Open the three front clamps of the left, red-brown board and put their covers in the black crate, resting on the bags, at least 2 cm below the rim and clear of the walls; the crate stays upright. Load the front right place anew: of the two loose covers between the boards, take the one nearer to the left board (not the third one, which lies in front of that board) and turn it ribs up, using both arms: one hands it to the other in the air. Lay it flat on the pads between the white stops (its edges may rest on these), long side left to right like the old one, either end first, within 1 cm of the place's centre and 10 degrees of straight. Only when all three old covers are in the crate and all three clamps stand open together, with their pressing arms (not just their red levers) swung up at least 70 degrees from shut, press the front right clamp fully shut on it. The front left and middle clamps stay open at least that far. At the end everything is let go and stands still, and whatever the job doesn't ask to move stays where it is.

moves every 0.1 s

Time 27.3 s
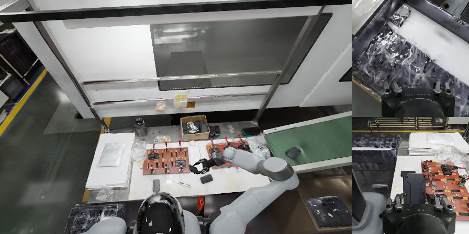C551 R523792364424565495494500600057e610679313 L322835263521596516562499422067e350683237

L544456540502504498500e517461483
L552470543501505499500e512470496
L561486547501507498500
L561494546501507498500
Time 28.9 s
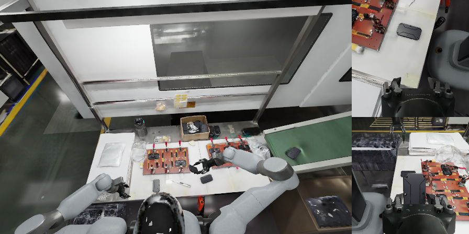C551 R523792364424565495494500600057e610679313 L409821337529595508532498405068e344708263

L553496548501505499500
L553497548501506499500
L552497548501506499500e518513568
L551498547500505499500
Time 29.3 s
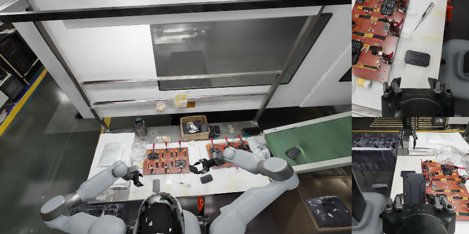C551 R523792364424565495494500600057e610679313 L429820354533594507524499403068e348722284

L548499549500505501500e532479580
L547499550501506502500
L546500548501505501500
L549500547500505500500
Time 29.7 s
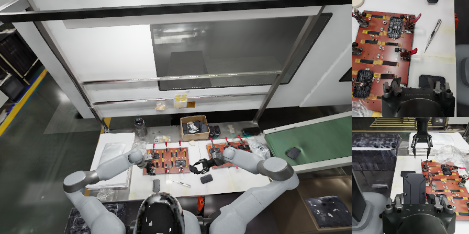C551 R523792364424565495494500600057e610679313 L451819373533594505515499401068e362717314

L549499549500505500500
L549498551501504500500
L549499551501504500500e558496543
L550501550501504500500e564495539
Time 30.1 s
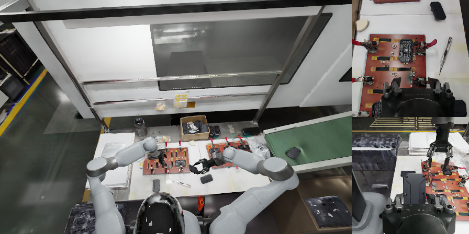C551 R523792364424565495494500600057e610679313 L476818394535594501505499400068e386719335

L541523537501502501500
L533545522500501501500
L518550505
L509539501
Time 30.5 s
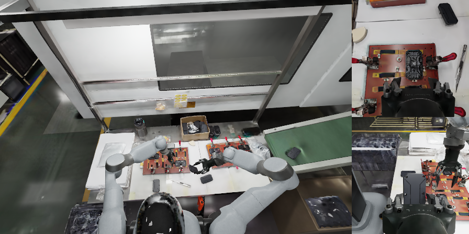C551 R523792364424565495494500600057e610679313 L489831401535594500502500400068e404725342

L501519503
L499508500
L498501501
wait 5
L503511499
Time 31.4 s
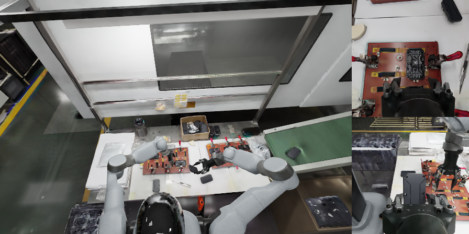C551 R523792364424565495494500600057e610679313 L490835401534594501503500400068e406728342

L506520496
L508525493
L507522495
L506518499
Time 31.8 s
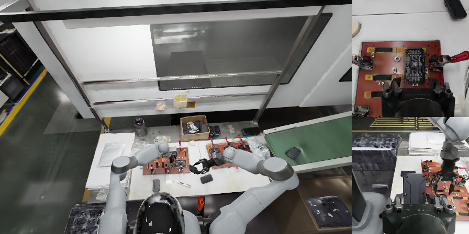C551 R523792364424565495494500600057e610679313 L492843400534594501503500400068e410732342

L505516499
L503510499500499500472
L501504499500499500472
L501501499500500500480
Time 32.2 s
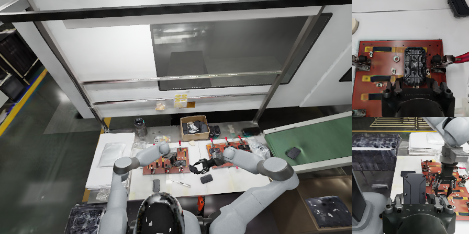C551 R523792364424565495494500600057e610679313 L493846400534594501504500400056e412734342

L501501499500500500485
L501500498499500500485
L501500498499500500485
hold
hold
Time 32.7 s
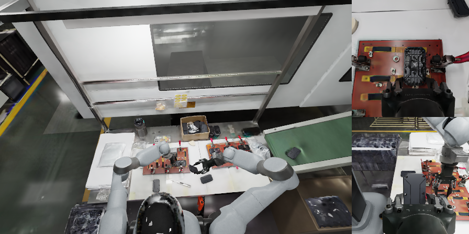C551 R523792364424565495494500600057e610679313 L493846400534594501504500400056e412734342

hold
hold
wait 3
L498491502
L496481503
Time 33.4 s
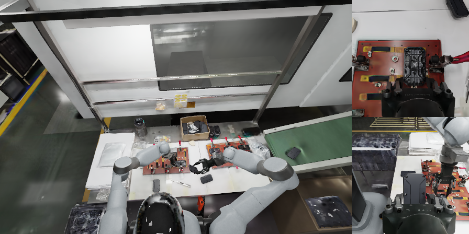C551 R523792364424565495494500600057e610679313 L493846399534594500504499400056e412734342

L492468511
L490461516
L485447513
L481435507
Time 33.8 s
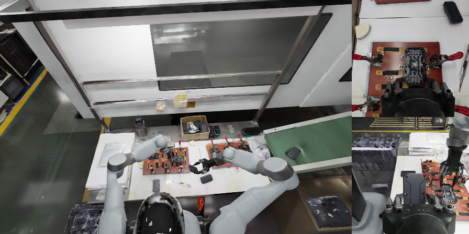C551 R523792364424565495494500600057e610679313 L487828404534594500504499400056e403724342

L470448487501499499490
L462468466501497499490
L454492448500497500490
L458497445500497499490
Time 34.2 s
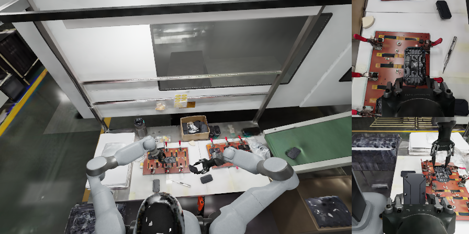C551 R523792364424565495494500600057e610679313 L469817392534594504511500401056e381716332

L458501444500497499490
L456503443500497499490e449491455
L457502443500496499490e453488452
L455502445500496500490
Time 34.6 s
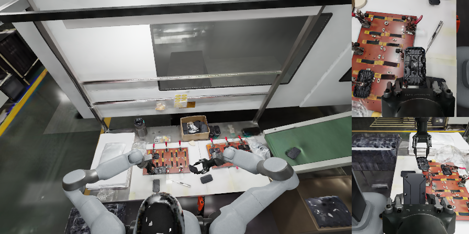C551 R523792364424565495494500600057e610679313 L449818370534594506519500402056e360713312

L455502445500496500490
L455502446500496500490
L455503445499496499490
L455503446499495499490
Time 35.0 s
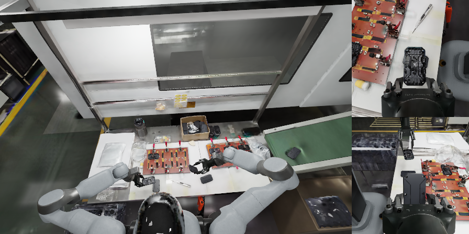C551 R523792364424565495494500600057e610679313 L429819349533594509526500403056e347710285

L455504446500495500490
L456503446500495499490
L456503446499495499490
L454503448499495500490
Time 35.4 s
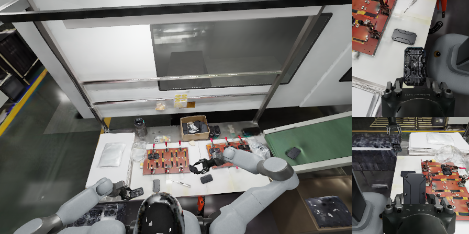C551 R523792364424565495494500600057e610679313 L409821328532594511533500406056e344704253

L454503448500495500490
L453504449500494499490
L453504449499494499490e518466449
L451504450500494500490e519462461
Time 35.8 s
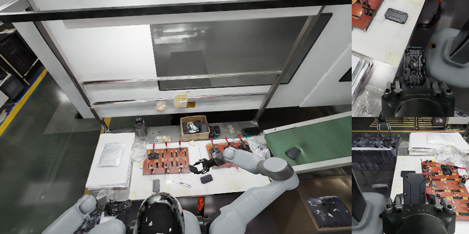C551 R523792364424565495494500600057e610679313 L390823307533594514540500409056e351695228

L448504450500494501490
L447504449499494501490
L447505449499493501490
L447505449500493501490e515476486
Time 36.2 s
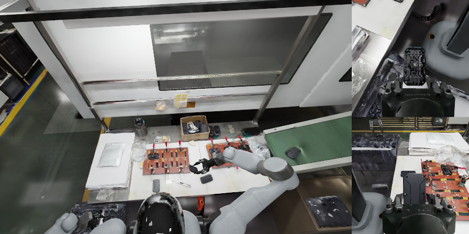C551 R523792364424565495494500600057e610679313 L373824289531594516547500412056e358685216

L447505448500494501490e511478494
L446505447499494501490
L445505447499493501490
L445505447499493501490
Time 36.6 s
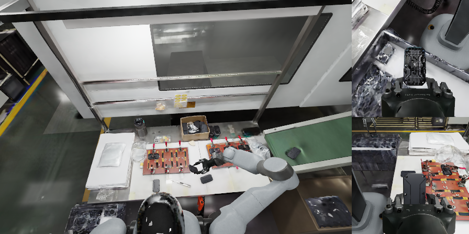C551 R523792364424565495494500600057e610679313 L351826265530594519554500416056e362679214

L444508448499493501490e496502505
L445511449499494501490e492508508
L448522449499495501490
L450531452500495501490
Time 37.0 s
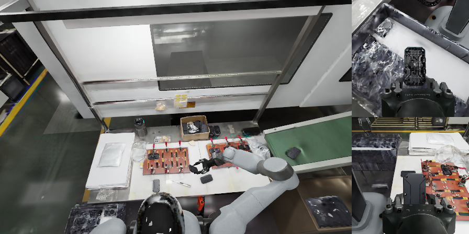C551 R523792364424565495494500600057e610679313 L332832246529593521560500420056e359685216

L461547463499497501490
L468558471499498502490
L480553482
L484543485e503553494
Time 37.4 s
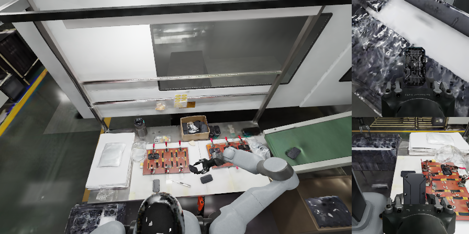C551 R523792364424565495494500600057e610679313 L322853235528594521562499421056e353705221

L490533492e508545488
L495527499
L498515501
L500505500
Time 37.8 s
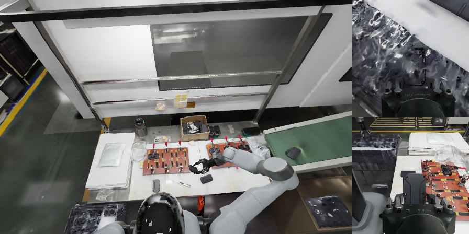C551 R523792364424565495494500600057e610679313 L320862234527594521562500422056e355717218

hold
hold
hold
L501500500500500500514
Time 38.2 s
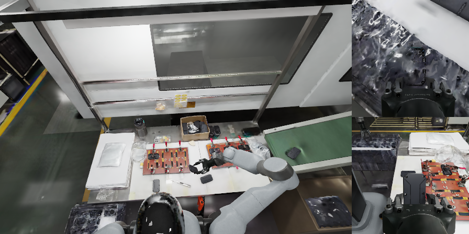C551 R523792364424565495494500600057e610679313 L320862234527594521562500422056e355717218

L501500500500500500513
L501500500500500500511
hold
hold
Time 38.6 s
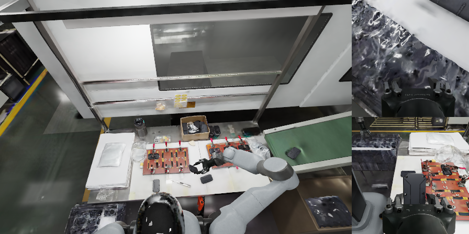C551 R523792364424565495494500600057e610679313 L320862234527594521562500422067e355717218

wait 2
L501487502
L503475504
L507454508
L511439512e508442488
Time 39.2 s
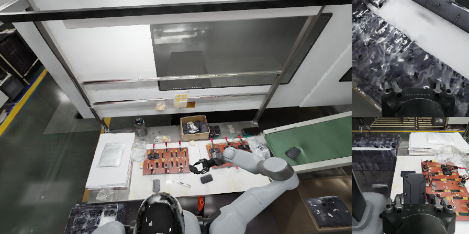C551 R523792364424565495494500600057e610679313 L321848235526594521563500422067e355702218

L519435518501502497500e516445482
L525436526503502496500
L535448538504504494500
L544458543504505492500
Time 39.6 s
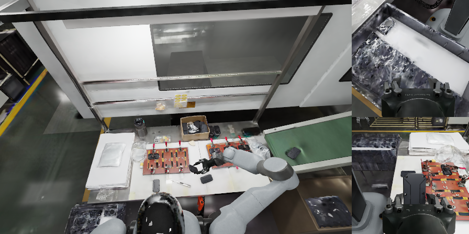C551 R523792364424565495494500600057e610679313 L331824246532592523561499420067e361684213

L551470550505506490500
L552478549505507489500e504498496
L553481550505507488500e501505496
L552481552507506488500
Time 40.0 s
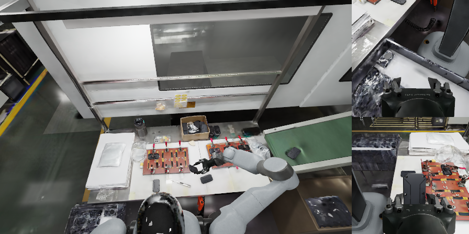C551 R523792364424565495494500600057e610679313 L351815265548584526553496416067e362681212

L552481551506507488505
L552481550506507489505
L552481550506507489505
L553481547505507488500
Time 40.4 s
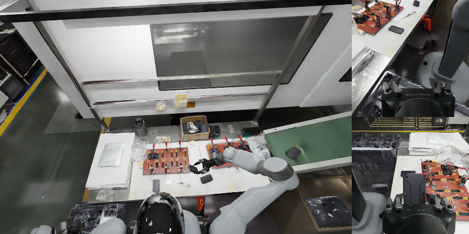C551 R523792364424565495494500600057e610680313 L371807286563573527545495411072e359684217

R490493500500501506490 L552480549506507488500
R480486500500501512490 L551480549506507488500e486519517
R469480498499502518490 L551481548506507489500e485520521
R463476498499502521490 L551480549506507489500
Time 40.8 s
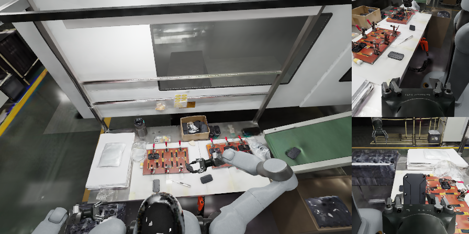C551 R513785364412548497496500600057e612685313 L391800306576559526536496407073e353691225

R461475497500502522490e509534499 L551480549506507488500
R461475497500502523490e509540499 L551480549506507488500
R461473497499503524490 L550480547505506489500
R460475497499503523490 L549480548505506489500
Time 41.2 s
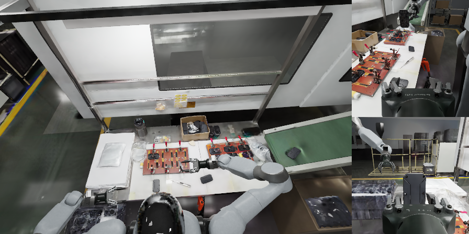C551 R499775363402521500500499600057e614696314 L409793324586545524528498404073e347698238

R460476496499502523490e496540511 L549480548506507489505
R459476495499501523490e495547509 L548481548506506489505
R467478498499502519490 L549481547506505489505
R471483498499501515490 L550482545505505488500
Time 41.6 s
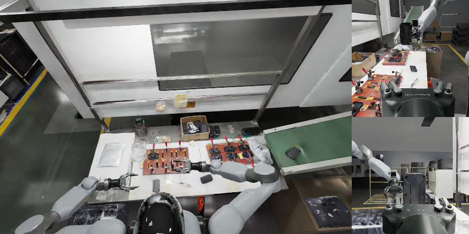C551 R483764362401488503503501600057e611713318 L433783346595526518518502402078e344707263

R484490499500501509490e501535491 L555482539504505485500
R494497499500500503490e503522489 L558483533504503483500
R501499501 L561487521502502479500e514541544
L563489513501501477500e519552537
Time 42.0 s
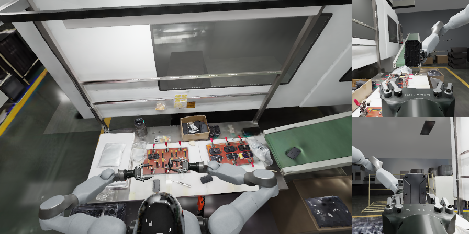C551 R480763362401483504503502600057e612722316 L458776358599498515515503401079e347719284

L549493508501500481500
Re503514489 L535494506501499487500
Re503514489 L515498505500499494500
R501498502 L505500501e503510498
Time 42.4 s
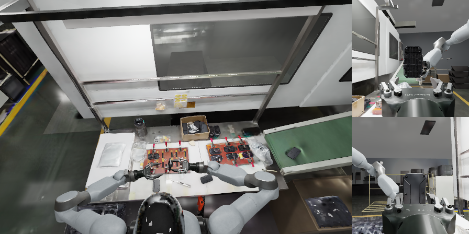C551 R480763362401483504503502600057e612724314 L471773360597482515515501401079e353730292

L498500503e500506495
hold
hold
hold
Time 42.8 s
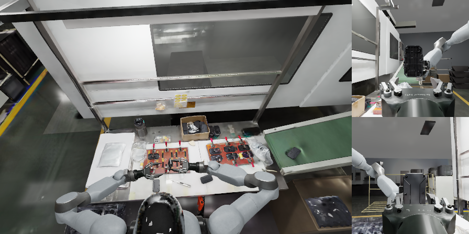C551 R480762362402483504503502600057e612724313 L470774360597482515515501401079e353732291

hold
hold
hold
hold
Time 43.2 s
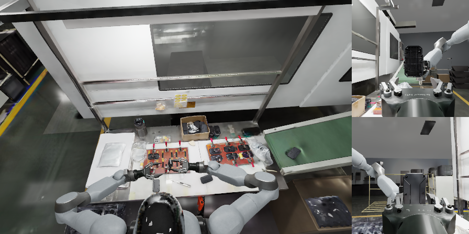C551 R480762362401483503503502600057e613725313 L470774360597482515515501401079e353732291

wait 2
L511497502
L522495503
L527492502
L525492501499500499500e506517499
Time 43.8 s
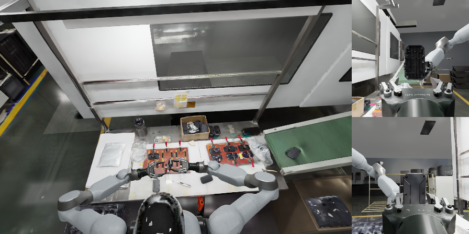C551 R480762362401483504503502600057e613725313 L478772362597483516516501401079e354734293

L522494502e506519495
L520494500
L511496500501500499461
L504498499501501500461
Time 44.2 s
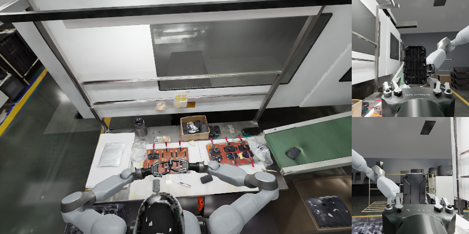C551 R480762362401483504503502600057e613725313 L483771363597482516516501401062e356738293

L501500499500500500471
L501500500500500500485
L501500500500500500485
L501500500500500500485
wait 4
R500500499500500500519
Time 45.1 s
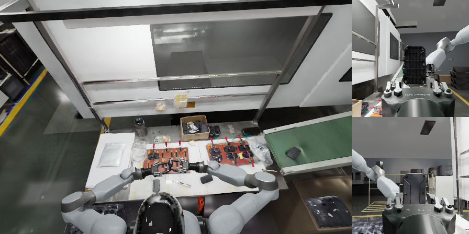C551 R481763362401483504503502600058e613725313 L484771363597482516516501401056e356738293

R500500499500500500519
R499500499500500500517
R500501501500501500506
hold
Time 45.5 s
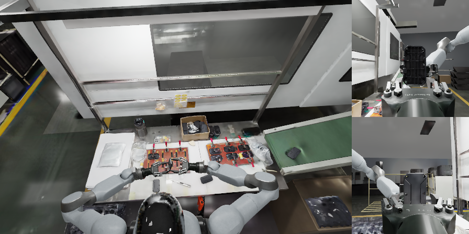C551 R480763362401483504504502600075e613725313 L484771363597482516516501401056e356738293

hold
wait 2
R513502499 L489502499
R525504499 L478504497
R546511500500501490500e521491462 L480520514499500513490
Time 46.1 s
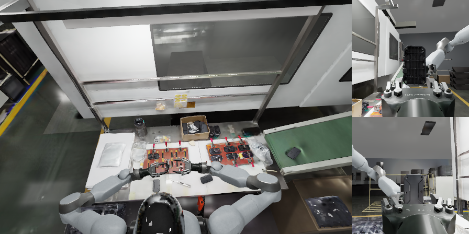C551 R487764360401486503503502600075e616723308 L479773362598486515515500401056e355737292

R560516499500502480500e528480447 L490533529498501526490e498492503
R550520506495512477496 L499528540499502530490e504494514
R528528507490520477500 L505527541499501530490
R508531500487523481490 L509526540499502531490
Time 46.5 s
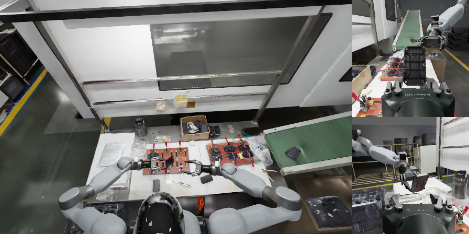C551 R504777364405520523525508596072e625715289 L478788376595530511512502401056e357733299

R500532501487525485492 L509528538498502532490
R494532499486526487489 L509528538498502531490
R494534498485526486493 L509528537498503531490e540493553
R492533496485526487490 L507530539498503532490e550490556
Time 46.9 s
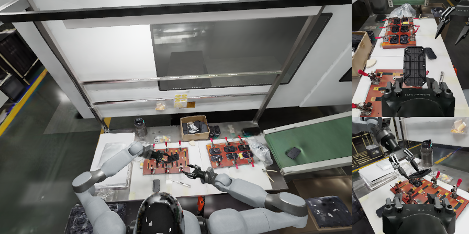C551 R506792368429547552565515575060e625714286 L481801390571571505506501400056e371729319

R490532497486526487493 L508530541498502532490
R488534496486525487489e483539544 L509539539499501529490
R487533498486524487492e472551553 L510549535499501527490
R487533500486525488489 L508559521498500517490
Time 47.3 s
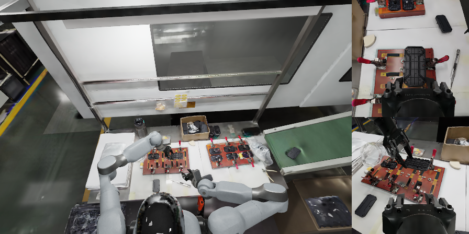C551 R506808368466571562592510539049e617728302 L487818403539592501502500400056e397726339

R487533502487525488493 L510558512500499507490
R489527504490519490493 L501551505500497503490
R490520505493513493500 L505536498
R496510505497507497500 L503515502
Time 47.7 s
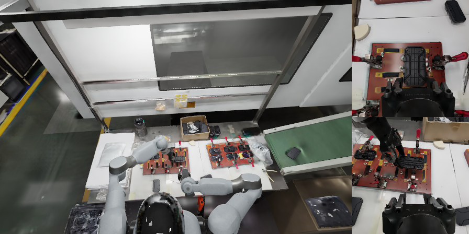C551 R503818369492582557599500514041e600743319 L490835404535594501503500400056e407733341

R496502503 L500505502
L499501502
hold
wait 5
L503506496
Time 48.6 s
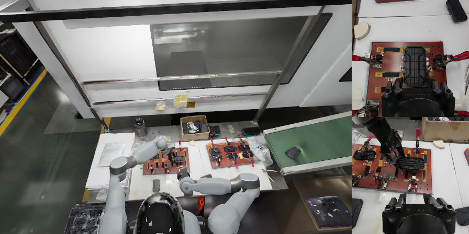C551 R503818369492582557599500513041e599744320 L490836404535594501504500400056e408733341

L506512492
L508517488
L508517488
L505515492
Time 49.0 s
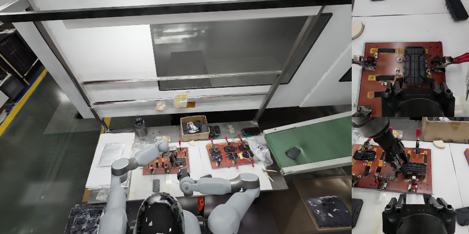C551 R503818369492582557599500513041e599744320 L493842401535594501504500400056e409737340

L503513494
L502512497
L501512498
L500508499
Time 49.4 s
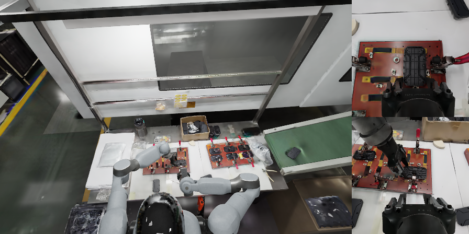C551 R503818369492582557599500513041e599744320 L494846400535594501504500400056e411739339

L499503499e503497502
hold
hold
hold
